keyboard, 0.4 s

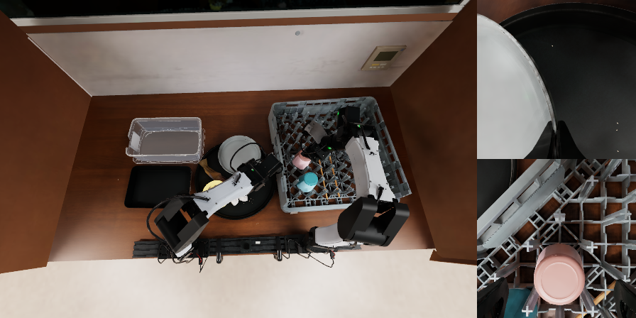R 272 731 328, -34 90 27, 66 2 75, 78. L 56 814 264, 3 88 48, 59 37 -72, 4. Camera 895, -1 93 36, 100 1 0

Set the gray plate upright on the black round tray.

R> f9 L> x4
